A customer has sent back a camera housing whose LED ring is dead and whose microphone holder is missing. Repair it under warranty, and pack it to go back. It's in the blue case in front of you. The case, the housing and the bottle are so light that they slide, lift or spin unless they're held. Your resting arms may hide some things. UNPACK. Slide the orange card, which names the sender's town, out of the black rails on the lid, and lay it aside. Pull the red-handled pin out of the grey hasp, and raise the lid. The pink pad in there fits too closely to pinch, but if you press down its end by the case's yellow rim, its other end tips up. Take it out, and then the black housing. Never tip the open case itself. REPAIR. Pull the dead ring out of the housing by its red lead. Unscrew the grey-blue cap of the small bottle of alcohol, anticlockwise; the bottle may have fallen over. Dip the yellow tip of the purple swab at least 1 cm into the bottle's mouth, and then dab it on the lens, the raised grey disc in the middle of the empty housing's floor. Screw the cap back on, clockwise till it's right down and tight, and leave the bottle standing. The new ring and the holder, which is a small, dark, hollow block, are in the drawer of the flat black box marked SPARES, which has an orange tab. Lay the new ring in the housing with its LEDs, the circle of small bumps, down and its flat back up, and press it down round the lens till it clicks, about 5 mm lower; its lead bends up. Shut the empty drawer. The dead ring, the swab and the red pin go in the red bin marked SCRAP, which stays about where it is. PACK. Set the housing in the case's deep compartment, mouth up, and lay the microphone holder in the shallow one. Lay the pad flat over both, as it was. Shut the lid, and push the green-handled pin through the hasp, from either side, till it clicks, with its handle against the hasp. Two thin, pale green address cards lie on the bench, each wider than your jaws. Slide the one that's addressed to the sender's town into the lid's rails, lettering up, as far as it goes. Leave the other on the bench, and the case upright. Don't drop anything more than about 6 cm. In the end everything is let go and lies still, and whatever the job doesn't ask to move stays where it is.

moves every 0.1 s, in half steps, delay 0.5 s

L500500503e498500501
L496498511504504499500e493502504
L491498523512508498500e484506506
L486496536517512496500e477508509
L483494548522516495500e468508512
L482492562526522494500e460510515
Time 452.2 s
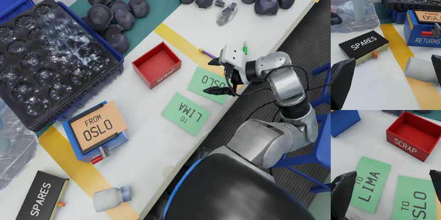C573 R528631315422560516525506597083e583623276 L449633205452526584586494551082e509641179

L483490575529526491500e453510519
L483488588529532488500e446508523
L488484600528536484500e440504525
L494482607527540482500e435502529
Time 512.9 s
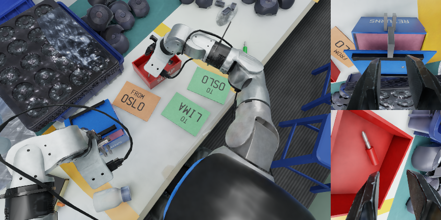C573 R485651339446582517424444532029e551613309 L456628267492599513413500450024e458580221

R485418371467454570500e517524483
R501408384465458567500e515522484
R517408399467464563500e515520484
R525416421467472554500e514518486
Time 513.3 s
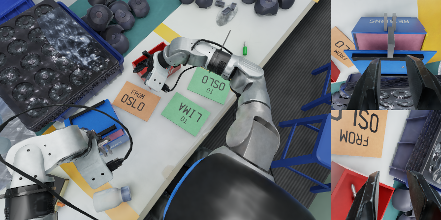C573 R477649323425566493434427519029e552617307 L456628267492599513413500450024e458580221

R527430443474478543500e511514488
R520452465481486530500e506508492
R512474480489492515500e505504496
R505490490494498505500
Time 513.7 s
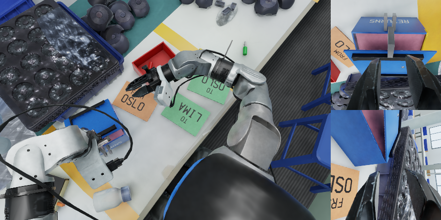C573 R475634300411523460466408522029e555621304 L456628267492599513413500450024e458580221

R503496495494498502500
R503498497
hold
hold
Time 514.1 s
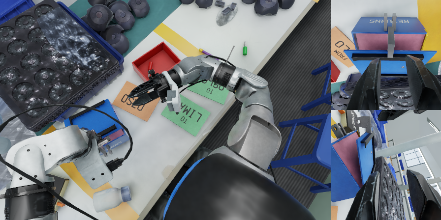C573 R478625293413502450482406528029e557623302 L456628267492599513413500450024e458580221

hold
hold
hold
hold
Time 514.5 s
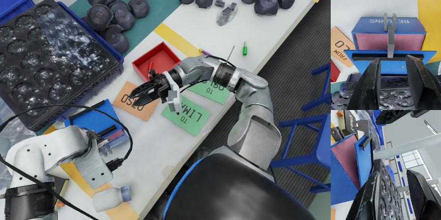C573 R478624293413501450482406529029e557623302 L456628267492599513413500450024e458580221

hold
hold
R495512497
R490522495
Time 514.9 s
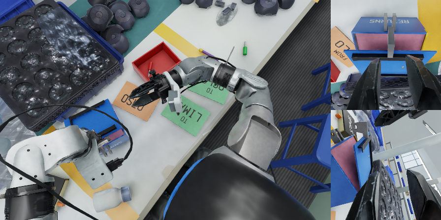C573 R478624293414500450483406530029e557623302 L456628267492599513413500450024e458580221

R486532493502502499500
R485532492
R485532492
R486530493
R487530490
R487532490504500499500
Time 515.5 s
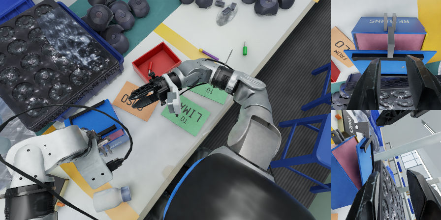C573 R478626292413498450483407532029e556625301 L456628267492599513413500450024e458580221

R487532490
R485532492
R485530492
R486530493504502499500
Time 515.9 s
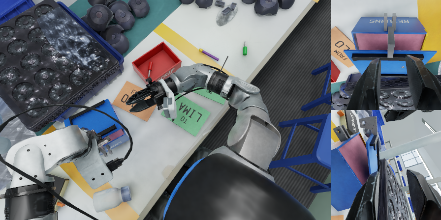C573 R475632291413498451484407532029e553628299 L456628267492599513413500450024e458580221

R481520490
R474508485
R469502485
R469502482
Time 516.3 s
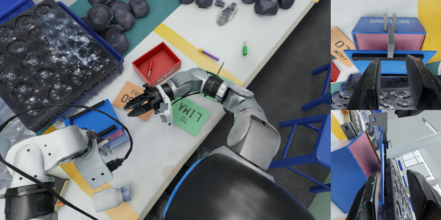C573 R473637289413499451483407532029e550631298 L456628267492599513413500450024e458580221

R469502479
R469502479
R479504484
R487502488
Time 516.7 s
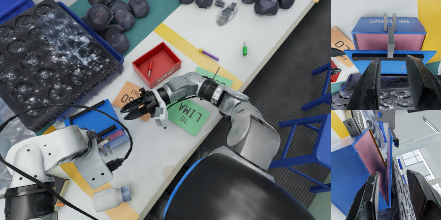C573 R468640287412499453484407532029e547633296 L456628267492599513413500450024e458580221

R491502489
R492500491503496500492
R495500491503496500492
R496500493503496500484
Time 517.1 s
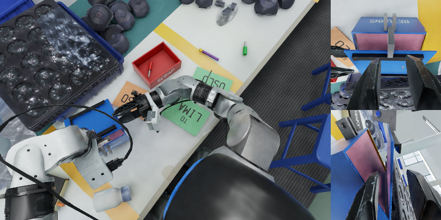C573 R464640285412499453484407532029e544634295 L456628267492599513413500450024e458580221

R496500493503498500486
R496498493503498500489
R498498494503498500492
R499498496503498500495
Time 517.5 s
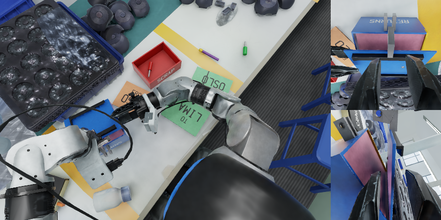C573 R463640284412500453483407532022e543634295 L456628267492599513413500450024e458580221

R499498496
hold
hold
R497488503486500493498
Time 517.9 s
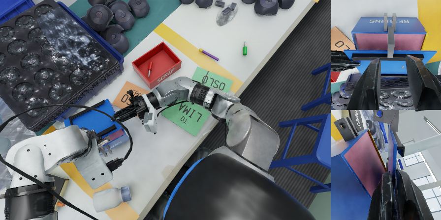C573 R463640284412500452483406531003e543634295 L456628267492599513413500450024e458580221

R496478508473500486498
R496478508474500488498
R495478512473500486498
R493474514469500485498
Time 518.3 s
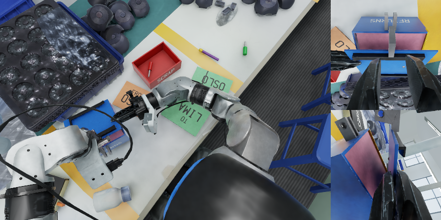C573 R462640284412500452483406530003e543634295 L456628267492599513413500450024e458580221

R495480512476500487498
R493478514473502486498
R491476518469502485498
R492480515475502489498
